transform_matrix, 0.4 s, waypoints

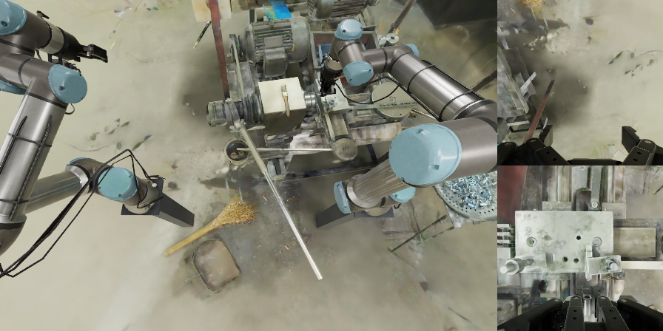R 417 -282 968, -1 0 -100, -99 -16 1, 14. L 376 550 1204, 46 0 -89, 2 100 1, 88. Camera -237 12 1846, 34 2 -94, 1 -100 -2
right matrix: 0.162 -0.987 -0.005 0.417 -0.987 -0.162 0.000 -0.282 -0.001 0.005 -1.000 0.968; gripper: 0.014
left matrix: -0.887 0.019 0.462 0.376 0.022 1.000 0.001 0.550 -0.462 0.011 -0.887 1.204; gripper: 0.088

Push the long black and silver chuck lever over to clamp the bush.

right matrix: 0.162 -0.987 -0.009 0.418 -0.987 -0.162 0.002 -0.279 -0.003 0.009 -1.000 0.947; gripper: 0.000
